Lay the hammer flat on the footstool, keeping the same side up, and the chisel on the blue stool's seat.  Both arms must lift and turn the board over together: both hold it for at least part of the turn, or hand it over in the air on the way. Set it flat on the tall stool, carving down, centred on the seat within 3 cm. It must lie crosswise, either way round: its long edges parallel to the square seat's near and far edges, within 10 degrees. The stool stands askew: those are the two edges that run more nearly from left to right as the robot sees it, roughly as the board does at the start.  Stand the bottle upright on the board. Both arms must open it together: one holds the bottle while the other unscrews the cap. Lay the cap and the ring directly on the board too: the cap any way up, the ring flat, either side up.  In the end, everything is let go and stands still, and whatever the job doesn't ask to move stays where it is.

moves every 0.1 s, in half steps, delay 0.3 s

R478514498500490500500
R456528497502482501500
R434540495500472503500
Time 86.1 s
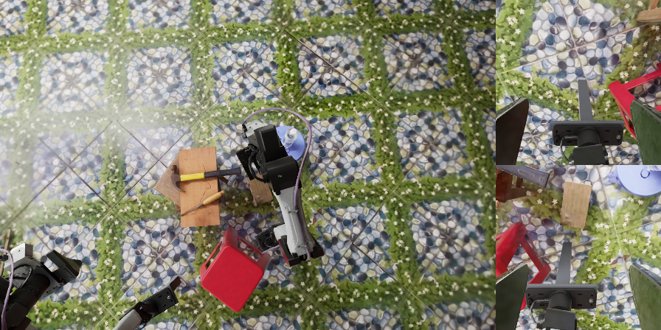C581 R515706288479590539588500548087 L359704202479588542588498548087

R423540494505466504500
R426528496508468506500
R423528497508466509494
R421526495510464510494
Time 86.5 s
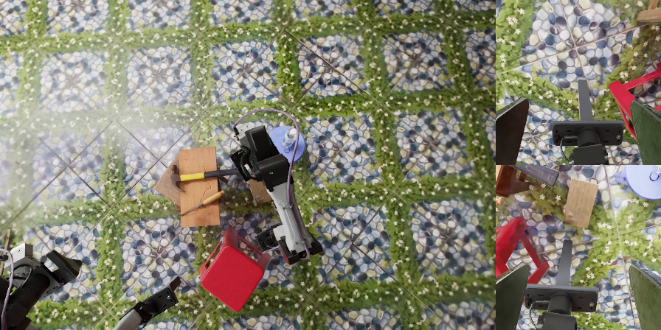C581 R507714288476591533582500557087 L359704202479588542588498548087

R421530495507464511500
R417532494507462511500
R414532498507462511500
R414538498505462509500
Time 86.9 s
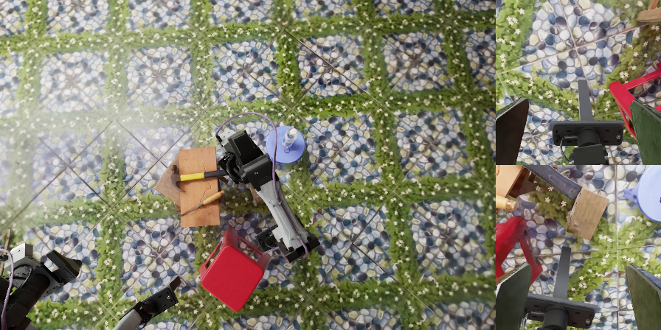C581 R497720287471591530573501568082 L359704202479588542588498548087

R413544499504462508494
R412546498502460507494
R414544498501460508500
R413544496501460508500
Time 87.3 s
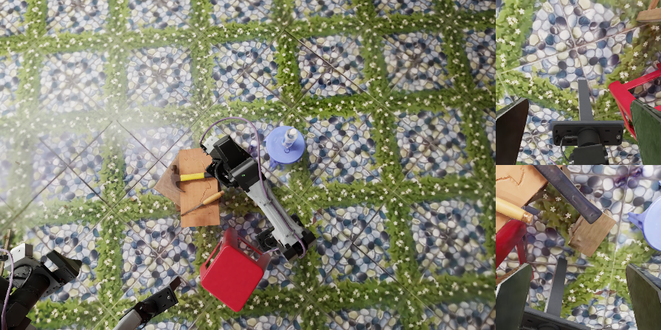C581 R485726286463589526559501581080 L359704202479588542588498548087

R413546493501460508500
R415544490501460508500
R414546489501460508495
R414548489501458508495
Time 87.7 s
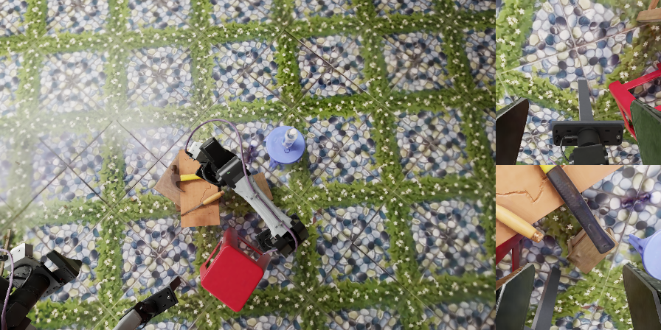C581 R473734286457588519544501590076 L359704202479588542588498548087

R415546490501460508500
R414546489501458508500
R411542489501458508500
R409532491502460510500
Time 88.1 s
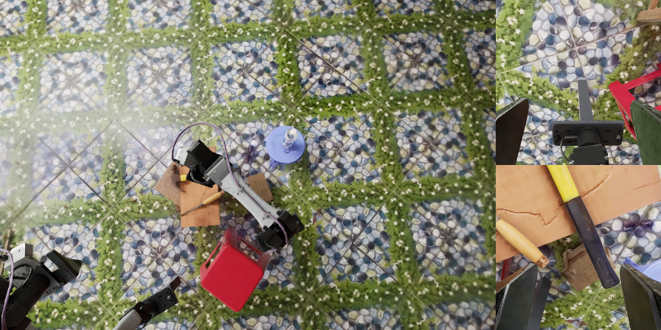C581 R461742285454588511527502596072 L359704202479588542588498548087

R409528495503460513495
R416524496504462514495
R424522495503466513500
R443512495501474511500
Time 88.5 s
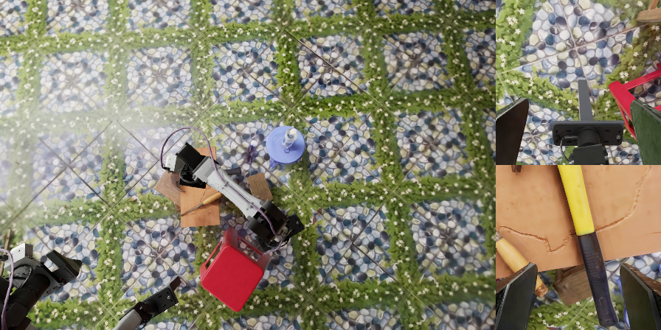C581 R451751284453588503512503599071 L359704202479588542588498548087

R454510493501478511500
R461510494500482510500
R464514494501484508500
R468518492499486507500
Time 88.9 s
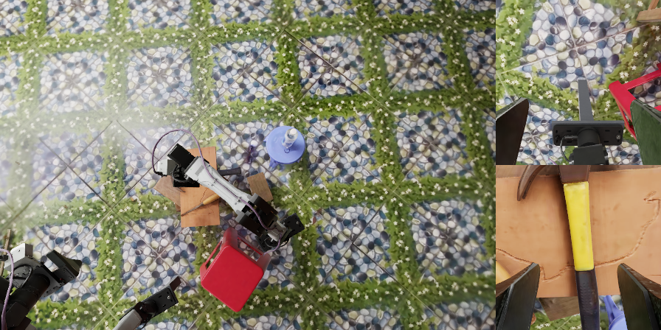C581 R443756284451587498499502600067 L359704202479588542588498548087

R471514492499488507500
R476512491498490506500
R482518490496490505500
R486522489495492503500
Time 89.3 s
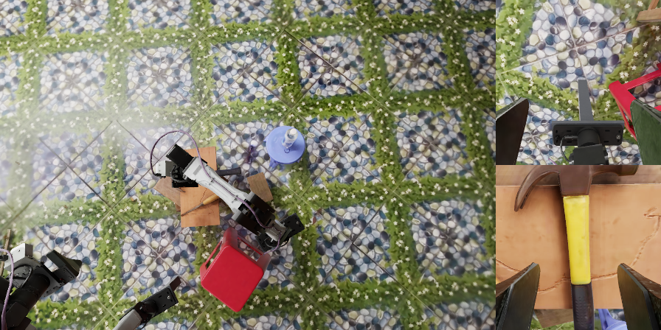C581 R440759284449586497494500600067 L359704202479588542588498548087

R487524487496492502500
R491522485496492502500
R494520485494492501500
R494516485494492501500
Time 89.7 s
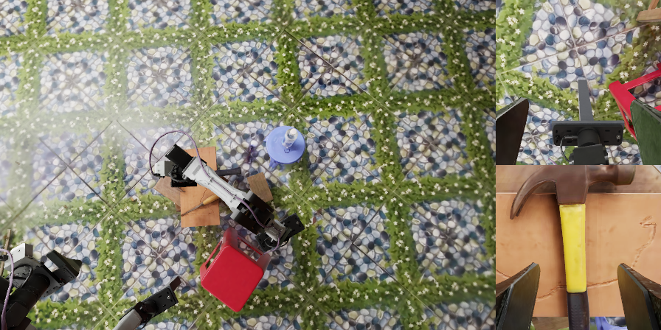C581 R438760285448585497493499600067 L359704202479588542588498548087

R494514485494494501500
R494514485494494501500
R494514485494494501500
R495514483493494499500
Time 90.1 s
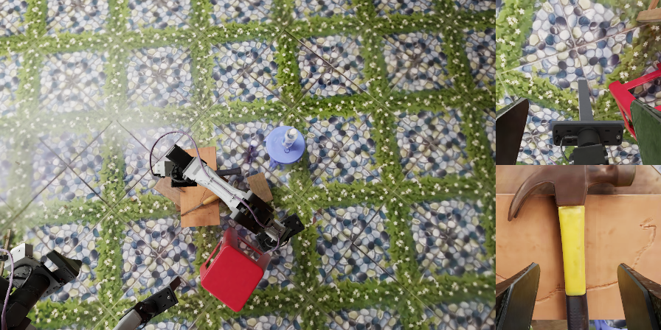C581 R438761285448585497493499600067 L359704202479588542588498548087

R495514483493494499500
R495514483493494499500
R495514483493494499500
R495514483493494499500
R495514483493494499500
R497512485494494501500
R499506489497496500500
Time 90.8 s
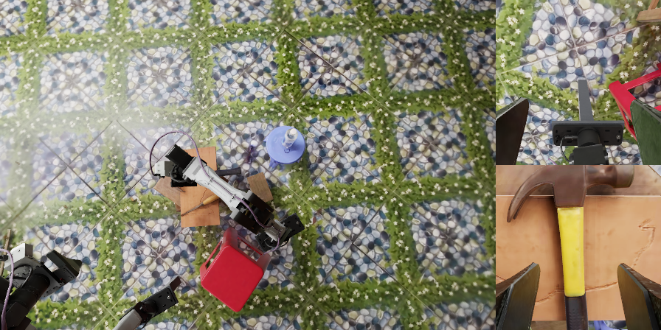C581 R438761285448585497493499600067 L359704202479588542588498548087

R501502493
R501500496
hold
hold
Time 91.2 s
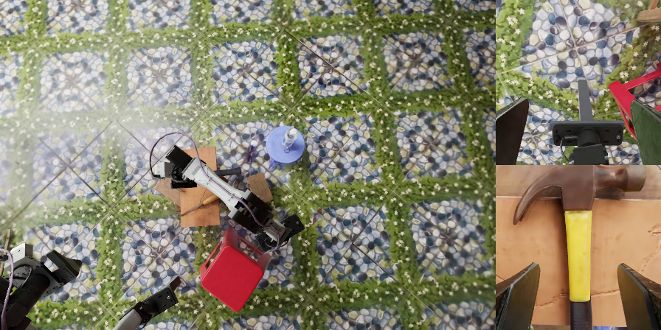C581 R438763283448585494491501600067 L359704202479588542588498548087

hold
R500496500
R499496502
R499496502
R497500500
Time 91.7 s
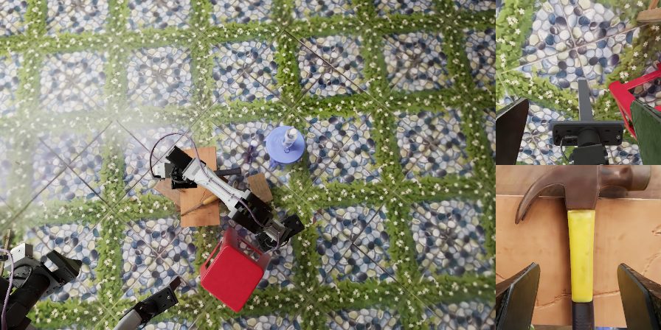C581 R438763283448585494491502600067 L359704202479588542588498548087

R497506500500498500500
R497510500
R496516502
R496518499
R496524499
R496526499498498499500
R497526500
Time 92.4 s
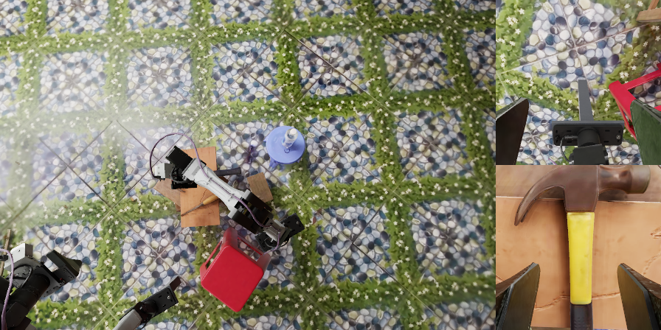C581 R437764283447585494490501599067 L359704202479588542588498548087

R497526500
R497526500
R496524502500498500500
R496524502
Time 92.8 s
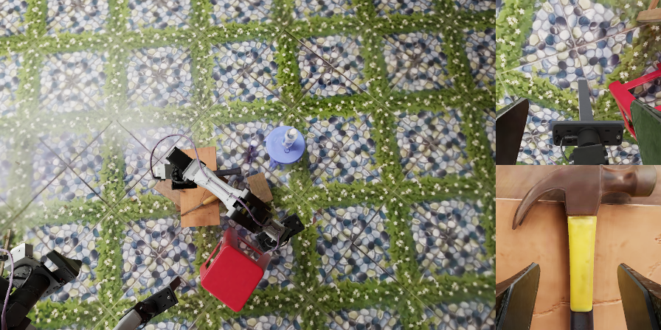C581 R437766282448585493489501599067 L359704202479588542588498548087

R496526502
R496524502
R497526500
R497526500
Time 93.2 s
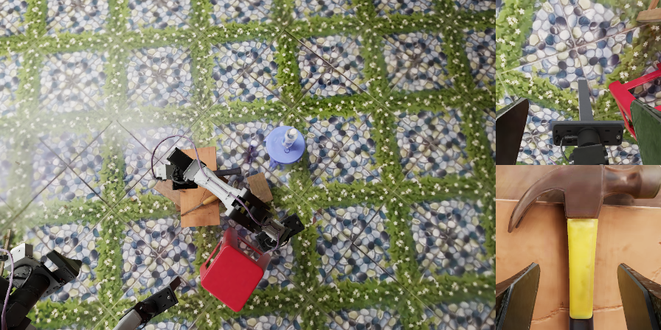C581 R437769283448585493488501599067 L359704202479588542588498548087

R497524500
R497526500
R499526502
R500524500
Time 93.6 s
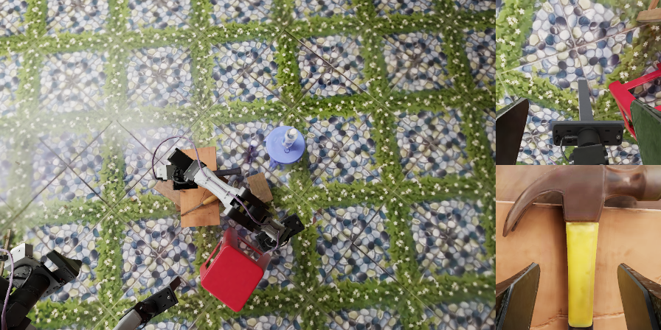C581 R436771283447585493488501599067 L359704202479588542588498548087

R500524500
R499522502
R499522502
R497522500
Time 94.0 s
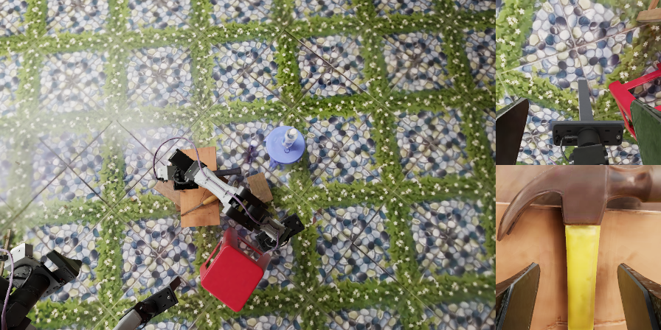C581 R436774282448585493488501599067 L359704202479588542588498548087

R500522500
R500522500
R500522500
R501524498
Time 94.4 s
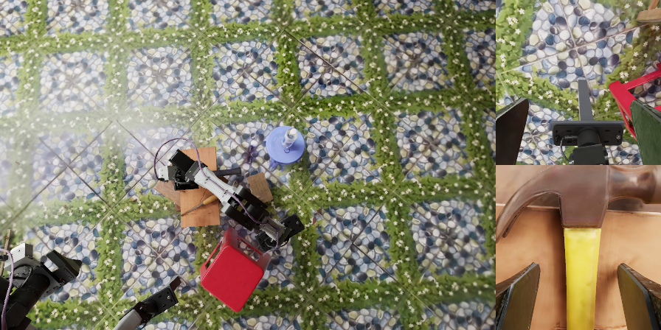C581 R436776283447585493488501599067 L359704202479588542588498548087

R503528497
R504532498
R500500500500500500500
R500500500
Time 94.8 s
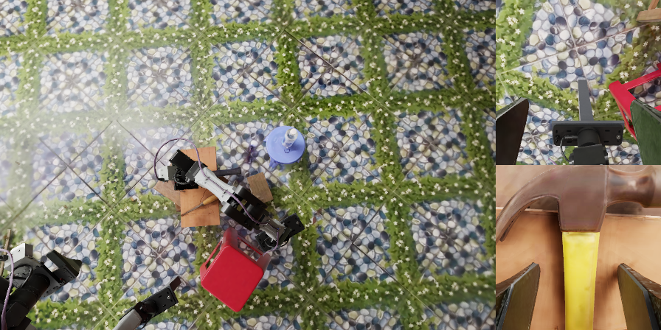C581 R435776283446584493488500599067 L359704202479588542588498548087

hold
hold
R500502500500500500460
R500502500500500500460
R502502501500500500460
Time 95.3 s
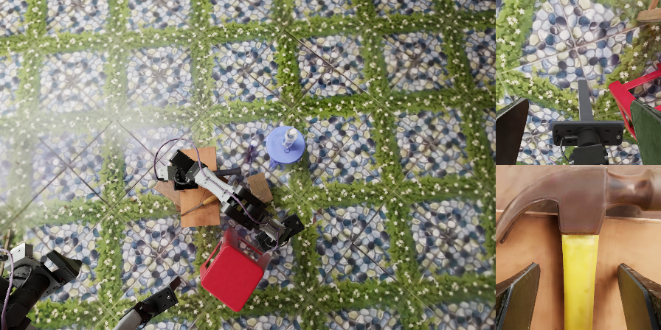C581 R435776283445583493488500599067 L359704202479588542588498548087

R501502498498500499472
R503502497498500499474
R501502498498500499474
R503502497498500499474
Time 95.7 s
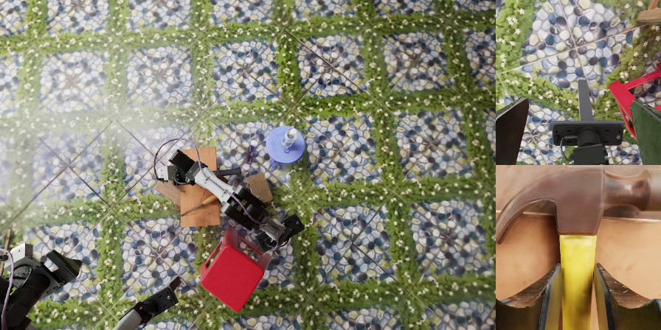C581 R435776283445583494487499599027 L359704202479588542588498548087

R506476499
R510450500498502499490
R536426506498508499490
R561400514498514499490
R582396520500520500490
R590394532503526505490
R592398539508528509490
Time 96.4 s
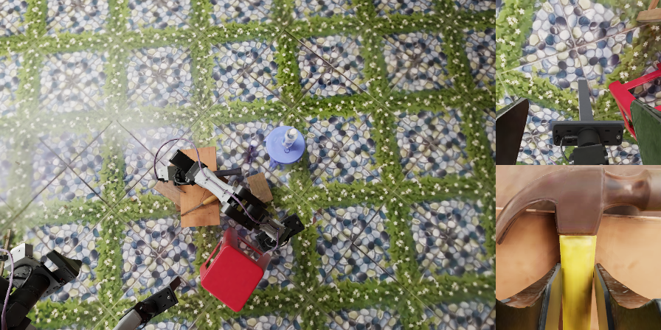C581 R437776282447585492488501599027 L359704202479588542588498548087

R559410535511522512490
R551412536511520514490
R552412537513522516490
R565410540513524516490
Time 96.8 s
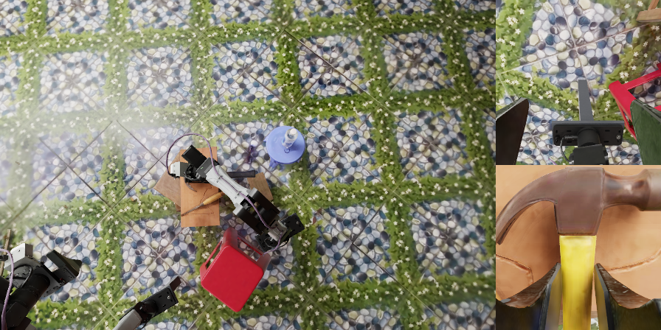C581 R454770284452587494499506600027 L359704202479588542588498548087

R552414537513522516490
R551412539513522516490
R555416537514520514490
R569418535513522513490
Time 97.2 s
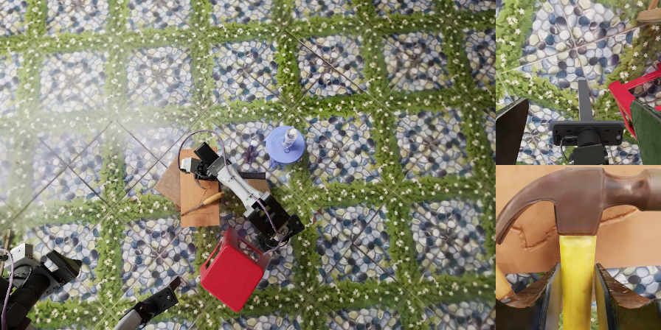C581 R463767286452588498507506600027 L359704202479588542588498548087

R557422531511520512490
R559434529513518513490
R562446525514518511490
R565454522514518511490
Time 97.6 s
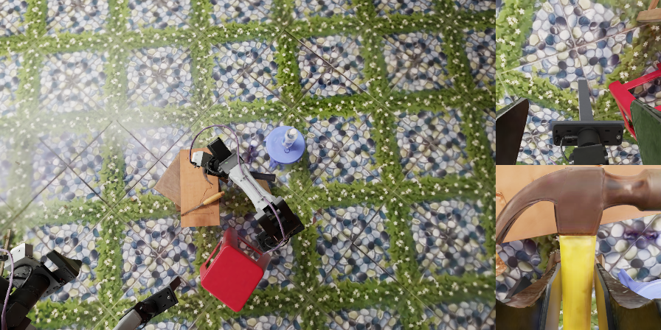C581 R474763290452587504518506598027 L359704202479588542588498548087

R564470526516518513490
R555484527517516514490
R551498523520516514490
R544506528520514514490
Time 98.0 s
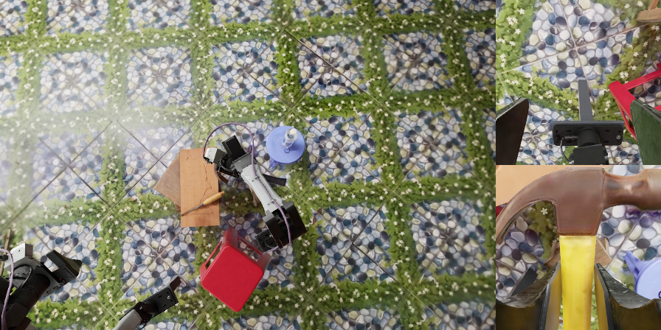C581 R486764290454588507528507596027 L359704202479588542588498548087

R539506534523514516490
R536506542526514516490
R519488546529510516490
R519490546529510516490
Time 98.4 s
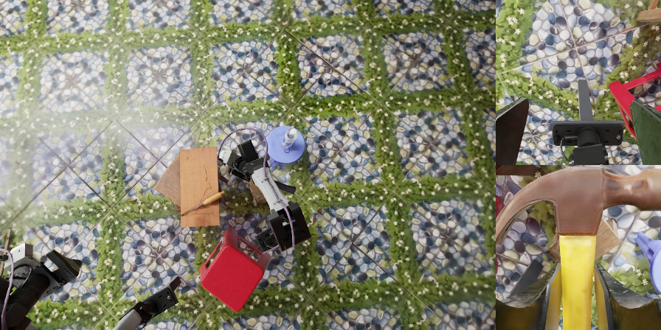C581 R499774287457590508538510592027 L359704202479588542588498548087

R522498549529512516490
R536512547527514514490
R526502544524512512490
R518510541522512510490
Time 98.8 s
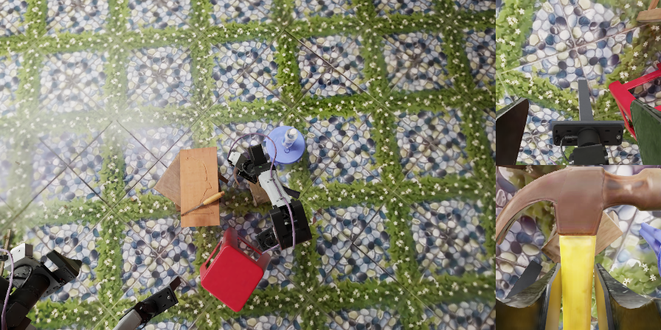C581 R505781286456589512543509590027 L359704202479588542588498548087

R513524539522512510490
R520544532521516509490
R519556521516522508490
R511556522518524507490
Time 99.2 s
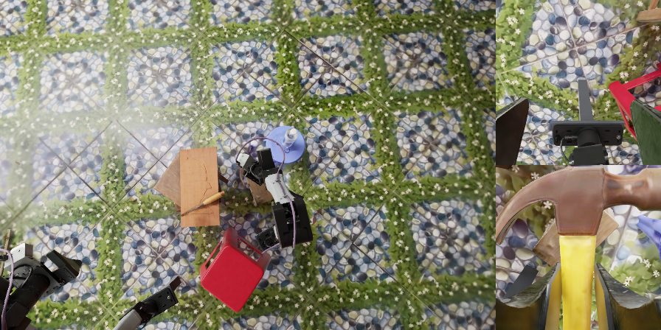C581 R511787286457588518549506587027 L359704202479588542588498548087

R502554530521528506490
R499528546523524506490
R498530547526526506490
R496536546526528506490
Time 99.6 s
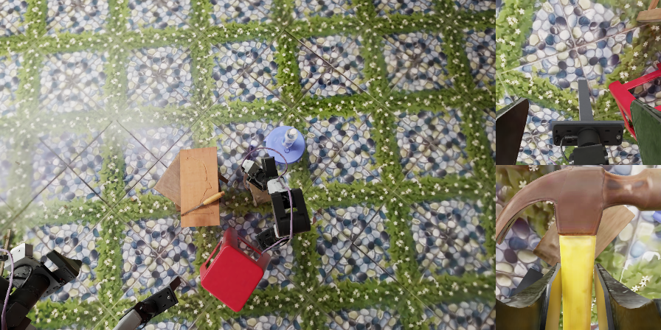C581 R515801279458589519555509583027 L359704202479588542588498548087

R498552534525530505490
R496538533520526504490
R497534539523524503490
R493528553527524504490
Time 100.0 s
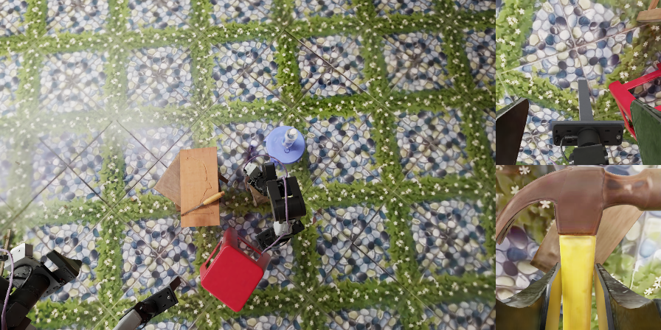C581 R517813276461589525565507576027 L359704202479588542588498548087

R491530555527522504490
R495520547525520505490
R494514549525518505490
R494510555525514505490
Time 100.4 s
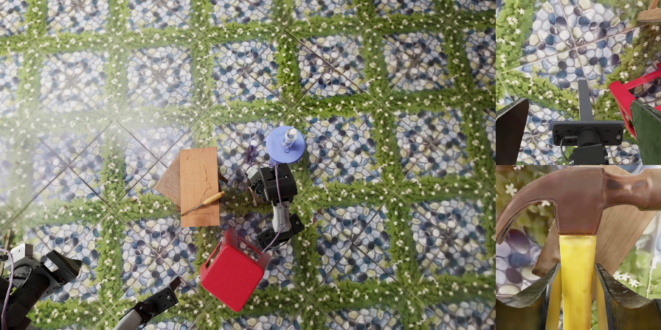C581 R517822273464589527570507571027 L359704202479588542588498548087

R494508552522512505490
R494504549520510504490
R494502549519510502490
R492502551520508504490
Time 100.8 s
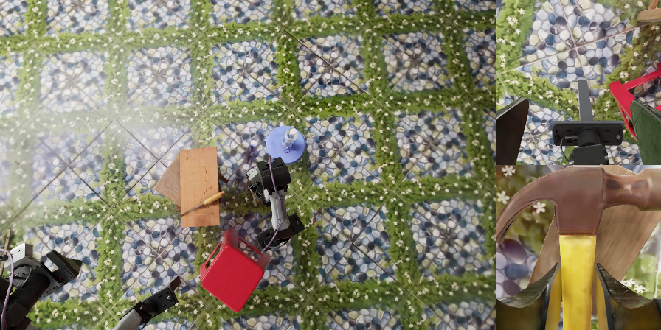C581 R517827272465589530573505568027 L359704202479588542588498548087

R492502551519508505490
R494504549517508504490
R495498547517508504490
R493492546517508504490
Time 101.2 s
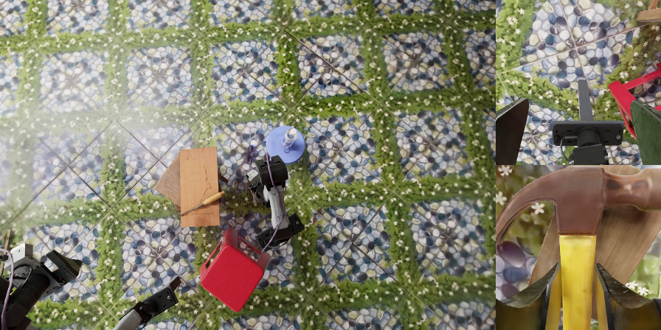C581 R517830272466588531574505567027 L359704202479588542588498548087

R495488545516508503490
R496488543516506503490
R496488540516506503490
R496488540516506503490
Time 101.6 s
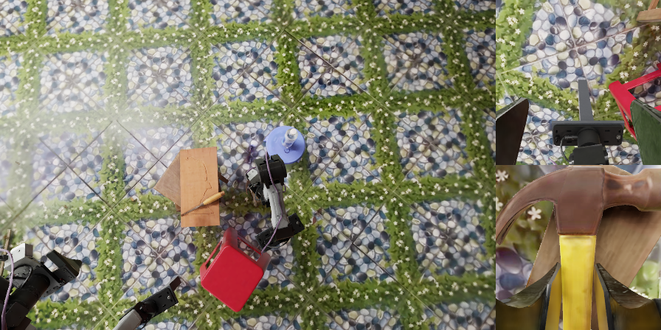C581 R517831274465588533574504567027 L359704202479588542588498548087

R496488540516506503490
R496488540513506503490
R496488540513506503490
R497488536513506503490
R496488533512506502490
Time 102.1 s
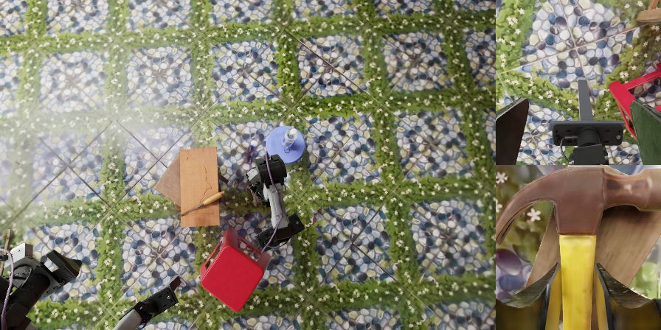C581 R517831274465587534574504567027 L359704202479588542588498548087

R498488532512506502490
R498490532512506502490
R498494532512504502490
R498498532512504502490
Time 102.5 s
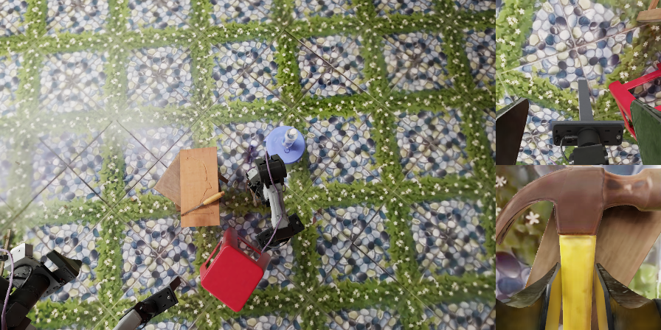C581 R517831275465587534575504567027 L359704202479588542588498548087

R496502530512504502490
R497504529512504502490
R498504532512504502490
R497508529509504502490
R500500500500500500490
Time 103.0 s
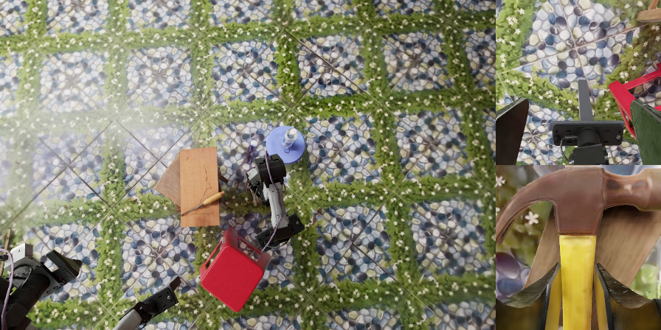C581 R517832275465587535575503566027 L359704202479588542588498548087

R500500500
hold
R499498504
R499494504502500501514
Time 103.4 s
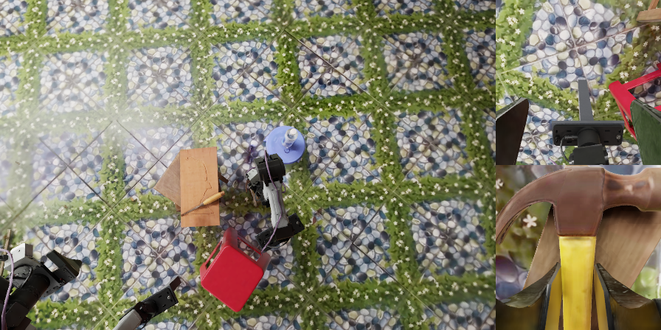C581 R517833275465587536575503566027 L359704202479588542588498548087

R499490504
R499484504502500501506
R499480504500500500494
R500472503500500500510
R500468500498500499514
